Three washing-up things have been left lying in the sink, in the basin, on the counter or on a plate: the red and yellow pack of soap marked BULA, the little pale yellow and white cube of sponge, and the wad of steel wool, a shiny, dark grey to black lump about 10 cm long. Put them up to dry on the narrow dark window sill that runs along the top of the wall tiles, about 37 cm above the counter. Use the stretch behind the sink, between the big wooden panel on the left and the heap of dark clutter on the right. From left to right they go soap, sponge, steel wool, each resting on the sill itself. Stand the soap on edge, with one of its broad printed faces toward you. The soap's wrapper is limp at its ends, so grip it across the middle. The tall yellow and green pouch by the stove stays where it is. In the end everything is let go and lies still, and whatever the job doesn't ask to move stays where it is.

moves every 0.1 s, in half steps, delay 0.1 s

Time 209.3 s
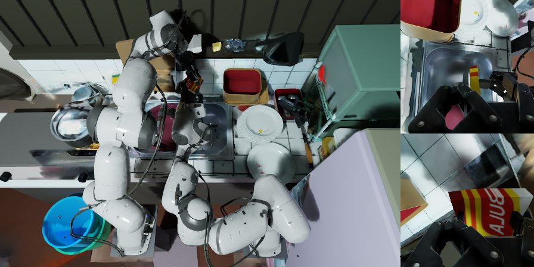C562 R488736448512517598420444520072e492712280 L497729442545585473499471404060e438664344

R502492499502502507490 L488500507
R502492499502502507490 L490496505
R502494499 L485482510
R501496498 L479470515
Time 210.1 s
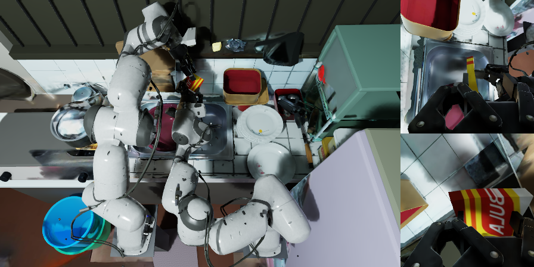C562 R488735448512516598422441520072e492712280 L489716444546584473499470405060e435664345

R501494502501500496490 L395414494501512504509
R504488507501498490490 L386442462503518505509
R508472523500494477490 L382472432503524503513
R512456539501492467490 L381482409504528501507
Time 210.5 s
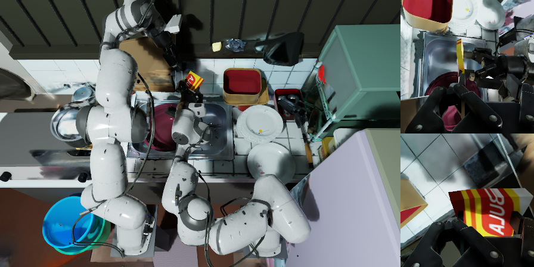C562 R488733449512516598421442519072e491711282 L472703440543585470494470405071e429662344

R515434561501486452490 L382484390502528499512
R517418578500480442490 L381486381502528499506
R519406593499478433490 L395488390503526497509
R520400602498476430490 L408492402503524497500
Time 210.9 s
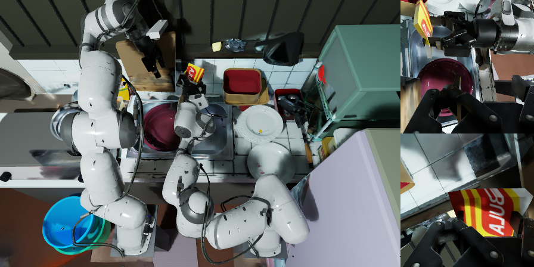C562 R491723457511510599407465514072e492707290 L454699426538586465483470406083e424656334

R515404611496476434490 L436500427501518496506
R509412617495476440490 L455506447501516496500
R500438613496480457490 L477510470501512496500
R490460605497484474490 L487512486502508499500
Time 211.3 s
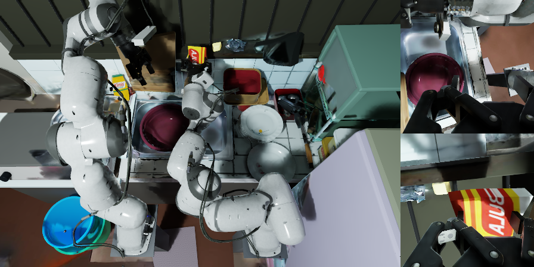C562 R496709474506509599400494507072e495698305 L446698416537585463477470408088e420652326

R480482582496488486490 L493512494502506499500
R474500559497490491490 L494510498502506499500
R473506534495492494490 L496508501504506499500
R477508516495492494490 L496508501504506499500
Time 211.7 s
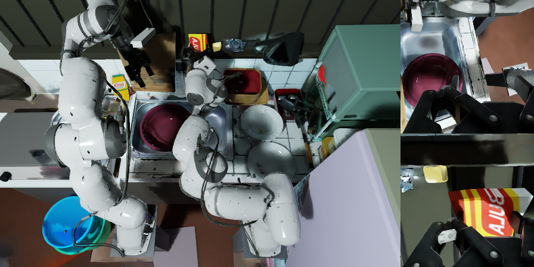C562 R496706484504508600400499504072e498695316 L445698416537585462476469408088e419651325

R481508507495494494490 L495506503504506499500
R484508504495494494490 L495508503504506501500
R488508505497496497490 L495506503504506501500
R491508503497496497490 L495506503504506501500
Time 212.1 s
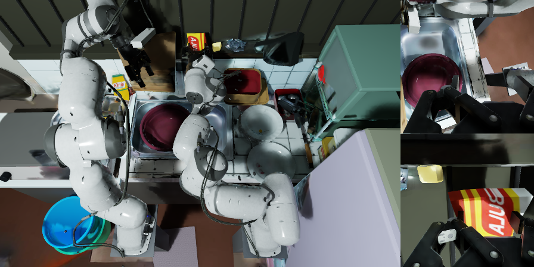C562 R495706485503508600400499503072e499695317 L445698416537585462476469408088e419651325

R491508503497496497490 L497506503504506499500
R491508503497496497490 L497506503504506499500
R491508503497496497490 L497506503504506499500
R491508503497496497490 L497506503504504501500
R493506504497496497490 L497506503
R494502505 L497506503
L498506501
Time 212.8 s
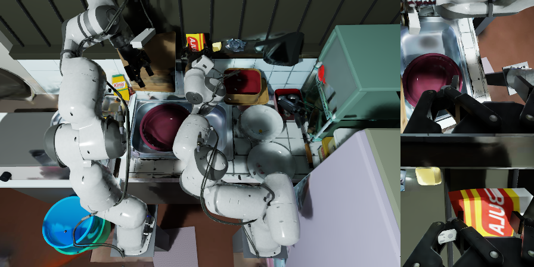C562 R494707485502509600400500502072e499695317 L445698416537585462476469408088e419651325

L499506502
L499506502
L501504502
L501504504
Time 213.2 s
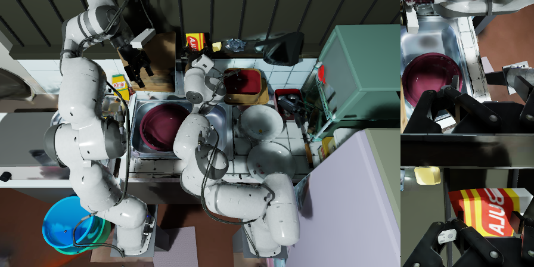C562 R494707485502509600400500502072e499694318 L445699415536585462475469408088e419651325

L501504504
L501504504
L501504504
L501504504
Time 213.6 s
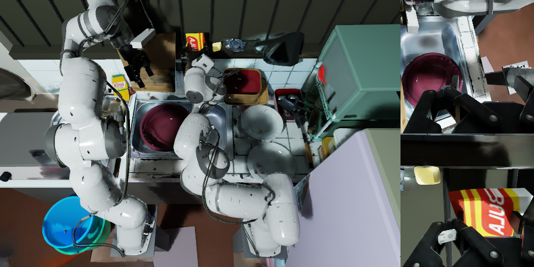C562 R494707485502510600400500502072e499694318 L445699415536585462475469408088e419651325

L501504504
hold
hold
hold
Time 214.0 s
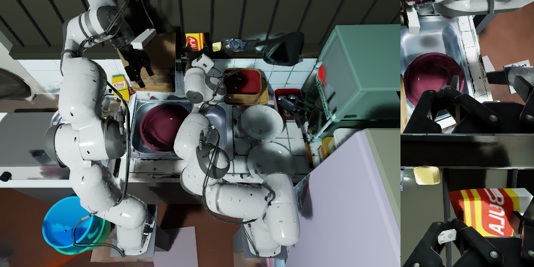C562 R494707485501510600400500501072e500694318 L445699416536586463474470408088e420651325

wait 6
R500504513
R501506525
R501510540
R500510550
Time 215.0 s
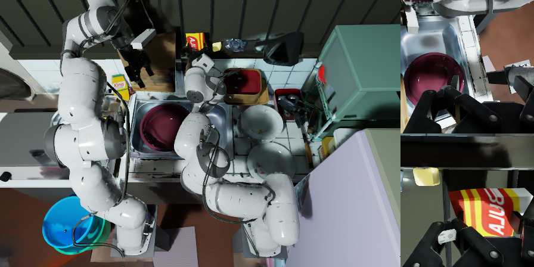C562 R494707487501510599400500501072e500694320 L445699416536586463475471408088e419651325

R498510556
R495510559
R494516555
R494522550
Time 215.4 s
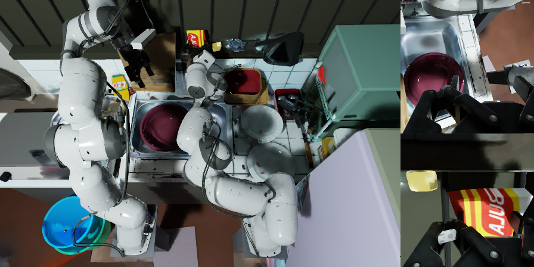C562 R495709494500510600400500500072e502695327 L445699416536586463475471408088e419651325

R493530538
R493536525
R492534514
R493530508
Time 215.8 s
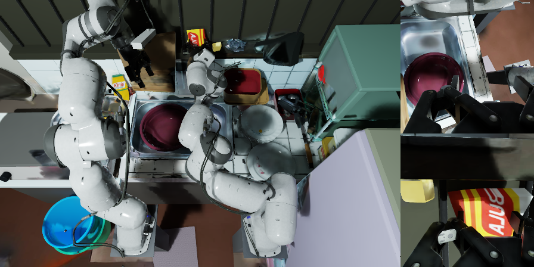C562 R495713498500510599400502500072e503698331 L445699416536586463475471408088e419651325

R494520507
R496512507
R498508506
R498508506
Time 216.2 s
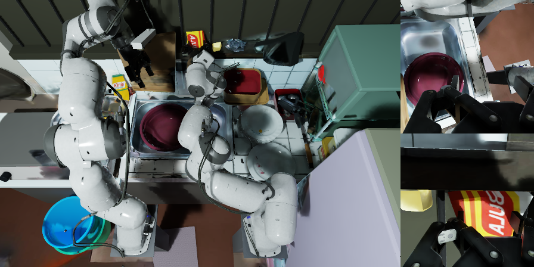C562 R494714498500510599400502499072e502700332 L445699416536586463475471408088e419651325

R498508506
R499508504
R501508504
R501508504
R501508504
R501508504
R501508504
R501508504
R501508504
R501506502
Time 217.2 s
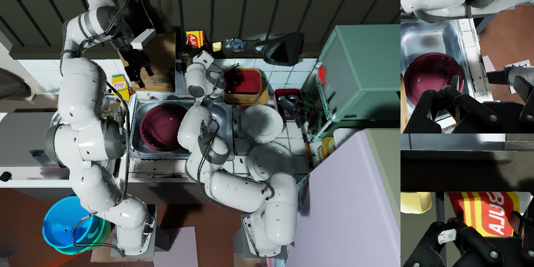C562 R494715499500509600400500500072e502701332 L445699416536586463475471408088e419651325

R501506502
R502506501
R502506501
R502506501
